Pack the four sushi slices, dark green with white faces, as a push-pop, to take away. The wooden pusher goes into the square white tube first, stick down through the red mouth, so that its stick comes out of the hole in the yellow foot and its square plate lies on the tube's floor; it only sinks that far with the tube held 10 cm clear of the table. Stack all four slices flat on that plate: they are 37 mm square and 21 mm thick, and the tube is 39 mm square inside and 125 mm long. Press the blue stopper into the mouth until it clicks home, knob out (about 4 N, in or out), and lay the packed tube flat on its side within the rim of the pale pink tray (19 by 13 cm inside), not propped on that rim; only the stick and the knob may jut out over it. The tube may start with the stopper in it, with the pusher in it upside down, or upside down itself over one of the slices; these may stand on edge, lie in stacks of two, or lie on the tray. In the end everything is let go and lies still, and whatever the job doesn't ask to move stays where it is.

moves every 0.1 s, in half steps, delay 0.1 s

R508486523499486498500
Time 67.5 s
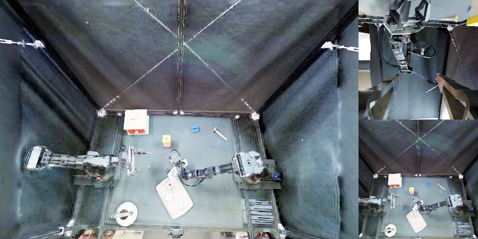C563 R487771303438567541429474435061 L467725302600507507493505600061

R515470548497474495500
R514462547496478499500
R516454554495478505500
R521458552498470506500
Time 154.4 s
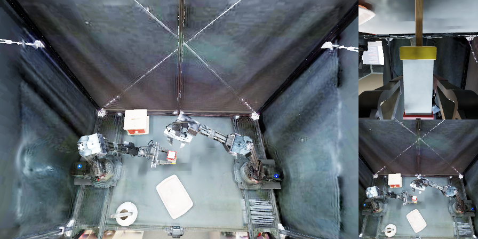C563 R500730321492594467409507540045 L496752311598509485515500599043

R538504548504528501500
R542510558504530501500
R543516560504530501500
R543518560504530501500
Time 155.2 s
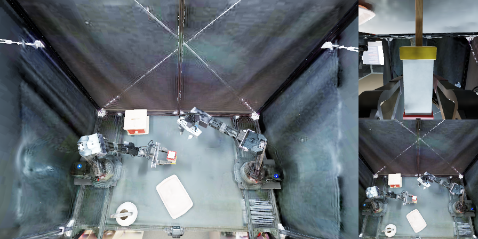C563 R514740341485595474428507569045 L496752310598509485515500599043

R528516539504522501500
R531524544504524501500
R539532555502528499500
R530518542502520499500
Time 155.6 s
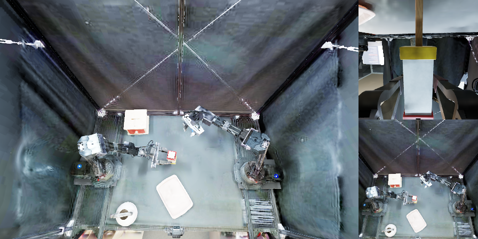C563 R519746349482596477438507578045 L496752310598509485515500599043

R528520539502520501500
R530530542504524499500
R537538552504530499500
R528522539504522499500
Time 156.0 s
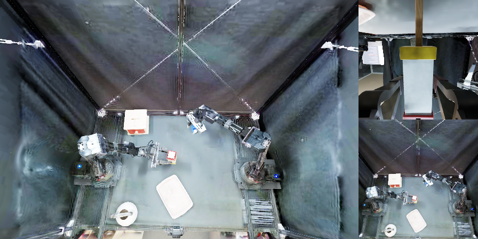C563 R524752357480596481449506586045 L496752310598509485515500599043

R526526539502522499500
R525534536502522499500
R526542539502524499500
R524538534501520498500
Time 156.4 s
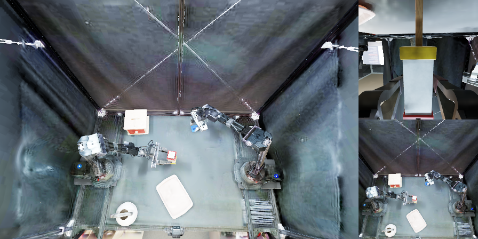C563 R529757364478597486461504592045 L496752310598509485515500599043

R518538524499518498500
R513538514499516498500
R510534509499516498500
R510530509501514498500
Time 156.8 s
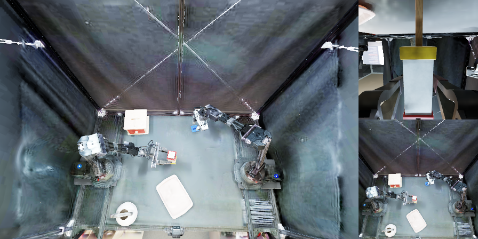C563 R532763368477597489471504596045 L496752310598509485515500599043

R508524508501510498500
R507524506499508498500
R507522506499510498500
R509522507499510498500
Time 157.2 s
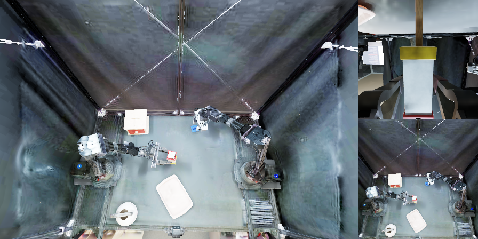C563 R533766370477597491476503597045 L496752310598509485515500599043

R509522507499510498500
R507516504499506498500
R504512499
R502508499
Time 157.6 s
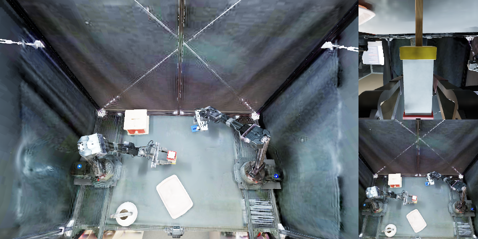C563 R534768371477597492480503598045 L496752311598509485515500599043

R502508499
R502508499
R502506499
R502504499
R503506497
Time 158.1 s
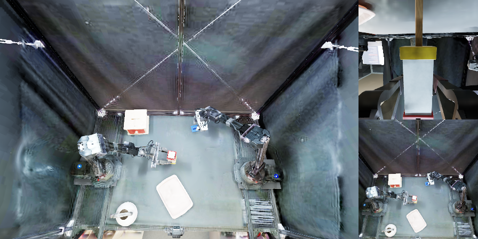C563 R534769371478597492480503598045 L496752311598509485515500599043

hold
hold
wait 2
R499510504502500501490
R497520503502502501491
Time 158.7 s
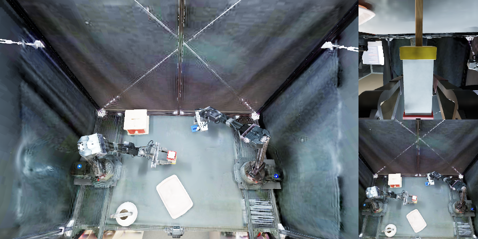C563 R534770371478597492481504598043 L496752311598509485515500599043

R497524503502500501495
R497520503
R498518501
R498516501
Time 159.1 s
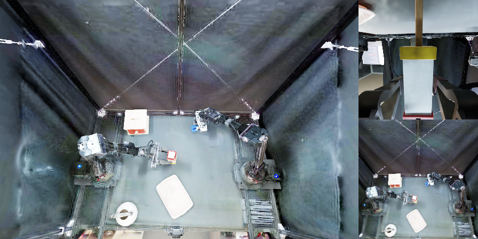C563 R534773371478597493482503598036 L496752311598509485515500599043

R498516501
R498516501
R498508501
R498502501
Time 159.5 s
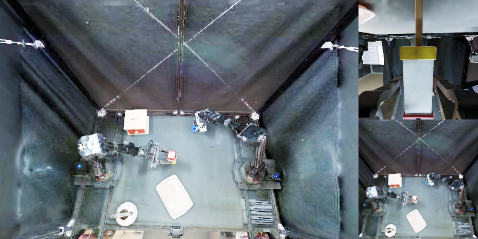C563 R534776372478597493482503598036 L496752311598509485515500599043

hold
hold
hold
hold
hold
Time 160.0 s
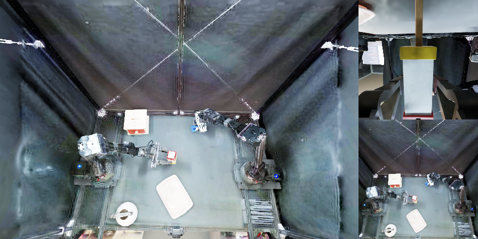C563 R534777372478597493481503598036 L496752311598509485515500599043

R499498502502500501464
R500500500500500500464
R499500502500500500479
R500498500500500500485
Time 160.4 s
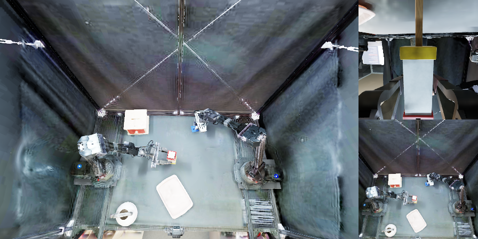C563 R534776372478597493481503598015 L496752311598509485515500599043

R500500500500500500485
R500500500500500500485
R501488498 L501488498
R500474500 L500476500
R501464498 L499466502
R499452504 L500460500
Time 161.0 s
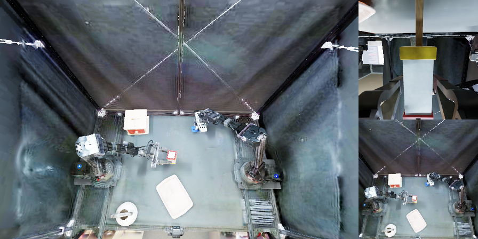C563 R534776371479597491480504598015 L495750310598509485515501599043

R490426499505492505490 L502468501
R486408492505482505490 L506478502
R483396487505474505490 L508486500
R477400477505472504490 L516486501
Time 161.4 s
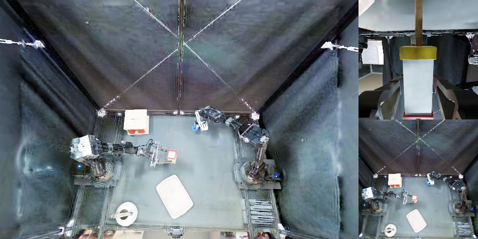C563 R534767370480597489475505597015 L496746311598510485515501599043

R472402467505472504490 L523488498
R468406458505470504490 L530490498
R475428470505478505490 L521496498
R478432469505480505490 L524500496
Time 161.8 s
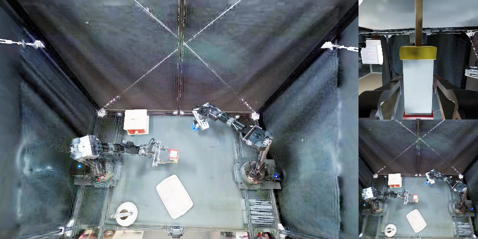C563 R531755364482597486459506591015 L499744311599509485515500599043

R473424463505478505490 L528498497
R468414451505474505490 L532498497
R473432463505478504490 L524500496
R475434462505480504490 L521500498
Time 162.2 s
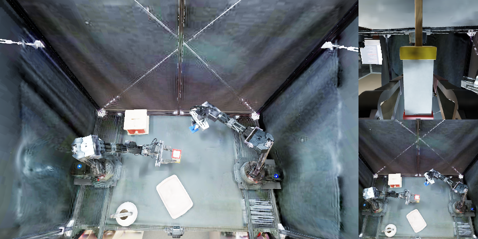C563 R528746358483597483448506585015 L503744311599509485515500599043

R475430457505476505490 L521500498
R471420448503472505490 L523498498
R476434460503480505490 L518498497
R475436457503480505490 L509500496
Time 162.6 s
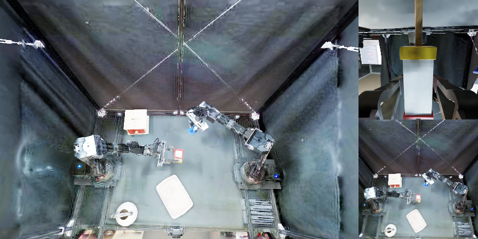C563 R524737351486597481438506578015 L506744311599509485515500599043

R470432452505476505490 L504500499
R469428441503470505490 L505498497
R474446453503478505490 L504498499
R473450455503478505490 L505498497
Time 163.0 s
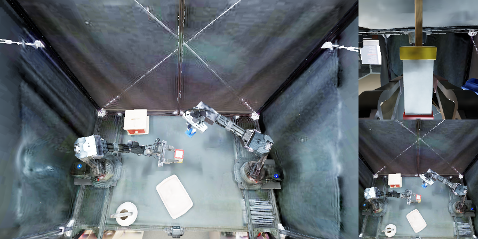C563 R520728343488597480428505569015 L506744311598509485515500599043

R471450448501474502490 L503500497
R467446439501470502490
R462446429501466502490
R462452429501464502490
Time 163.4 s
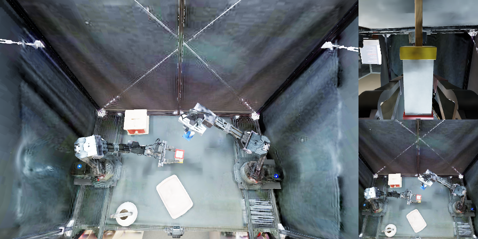C563 R516720335490597479418504557015 L507744311598509485515500599043

R467458434499468502490
R470468437499468502490
R470474444501470502490
R474478447501472502490
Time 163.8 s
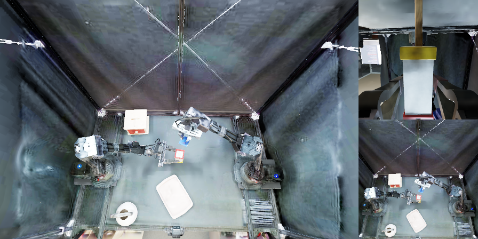C563 R510714324494597477409505541015 L507744311598509485515500599043

R480482459499480502490
R484498468499482502490
R488504476501484502490
R488506478501486504490
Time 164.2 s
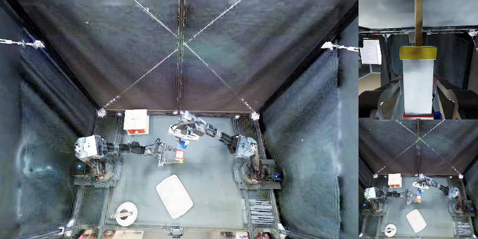C563 R507713318498597476404505529015 L507744311598509485515500599043

R488508478501486502490
R491510479499488502490
R493510481500490500490
R493510481500490500490
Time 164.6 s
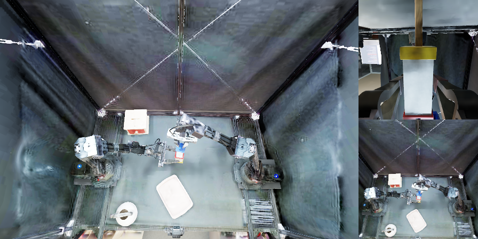C563 R506715316498597476403504522015 L507744311598509485515500599043

R493508481500488500490
R494508484500492500490
R496504491
R498498491
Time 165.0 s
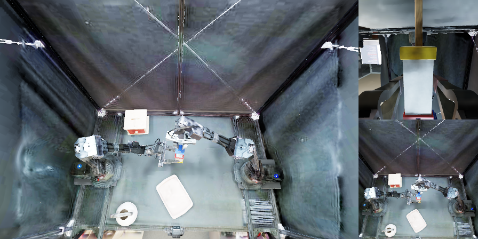C563 R505716314500597476402504518016 L507744311598509485515500599043

R498498493
R498498493
R498498493
R499498496
R499498496
hold
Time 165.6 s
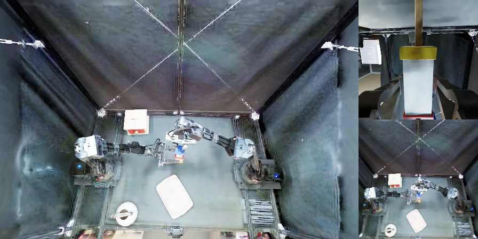C563 R505717313500597476402504517016 L507744311598509485515500599043

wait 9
R499508487500496500490
R498514479
R500508479502496501490
R499510489
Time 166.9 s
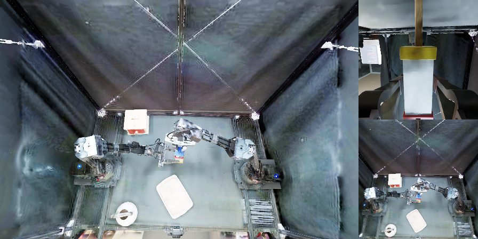C563 R504719311501597476401505516016 L507744311598509485515500599043

R502514499
R502516501
R502514501
R499516502
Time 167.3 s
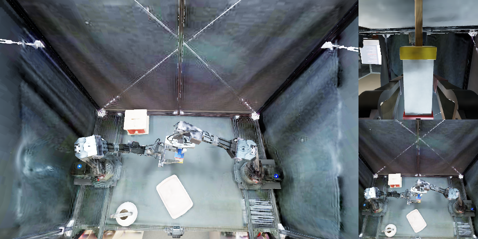C563 R504722310501597476401504515016 L507744311598509485515500599043

R501518502
R501516502
R501516502
R500514500
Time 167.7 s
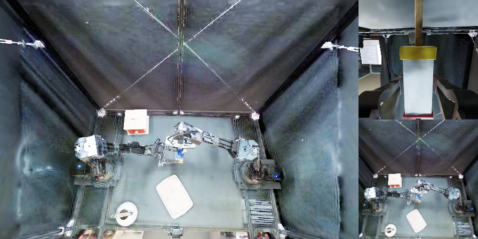C563 R504723310499597477401503515016 L507744311598510485515500599043

R499514502 L500496500
R499512502
R499512502
R501512502 L499496502
R499510502
R499510502
R499508502
R499508502
R499508502
R499508502
R499510502
R499508502
R499508502
R500508500
R499508502
R499508502
R500508500
R500502500499500498531 L500500500
R500498500499500498531
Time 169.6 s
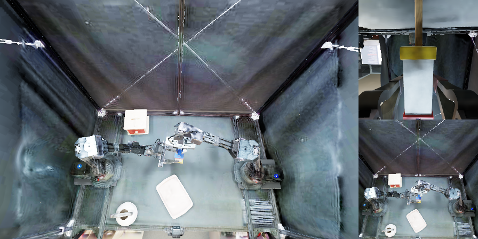C563 R504724310499597477401503515019 L507744310598509485515501599043

R500480500500500500524
R498464501501500502505 L499506502
R495452503 L499490502
R496444499 L501478502
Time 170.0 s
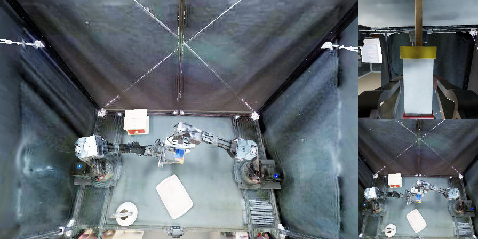C563 R505723310502597476401506514045 L507743310598508485515500599043

R517436507 L500468494514496508490
R540432513 L499466487529492516490
R560442523500502506500 L497478466535494522490
R575448528502502509500 L497492453536498527490
